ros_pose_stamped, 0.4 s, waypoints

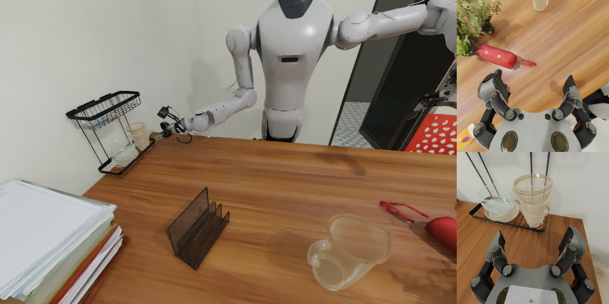R 312 -620 102, 26 -94 -23, -96 -26 -1, 114. L 435 413 302, 52 -33 -79, -54 -84 0, 113. Camera 1023 -32 565, -78 -22 -58, -25 97 -4
right_pose: {position: {x: 0.3124, y: -0.6199, z: 0.1017}, orientation: {x: 0.622, y: -0.478, z: 0.494, w: 0.375}}
right_gripper: {position: 0.1143}
left_pose: {position: {x: 0.4350, y: 0.4134, z: 0.3018}, orientation: {x: 0.907, y: -0.267, z: 0.313, w: 0.091}}
left_gripper: {position: 0.1132}

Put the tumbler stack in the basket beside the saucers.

right_pose: {position: {x: 0.3075, y: -0.6047, z: 0.1049}, orientation: {x: 0.623, y: -0.477, z: 0.493, w: 0.375}}
right_gripper: {position: 0.1145}
left_pose: {position: {x: 0.4351, y: 0.4134, z: 0.3017}, orientation: {x: 0.907, y: -0.267, z: 0.314, w: 0.091}}
left_gripper: {position: 0.1135}
